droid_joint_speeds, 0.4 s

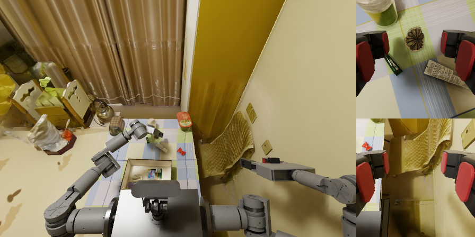R joints 124 47 98 90 -42 93 6, 263 -499 905, 58 1 -81, 0 -100 -1, 106. L joints -152 -102 146 -61 -28 82 -36, 698 100 563, 46 -18 -87, -38 -93 -1, 106. Camera -122 -49 1695, 66 -4 -75, -2 -100 3

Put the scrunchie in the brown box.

[0.00, 0.00, 0.00, 0.00, 0.00, 0.00, 0.00, 0.00, 0.02, -0.02, -0.03, 0.05, 0.03, -0.03, 0.03, 0.00]
